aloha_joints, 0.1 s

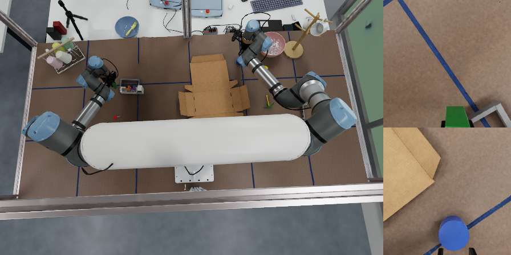R joints 63 -44 57 -78 128 -19, 748 -387 117, 0 0 -100, 81 -58 0, 34. L joints -63 -104 -86 -107 -129 -93, 572 553 92, 0 0 -100, 82 -57 0, 29. Camera -148 13 1628, 24 0 -97, -5 -100 -1
[-1.094, -1.816, -1.494, -1.862, -2.255, -1.617, 0.33, 1.103, -0.776, 0.998, -1.370, 2.236, -0.328, 0.39]

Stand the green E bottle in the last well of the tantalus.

[-1.063, -1.814, -1.545, -1.829, -2.247, -2.134, 0.00, 1.103, -0.776, 0.998, -1.370, 2.236, -0.328, 0.39]
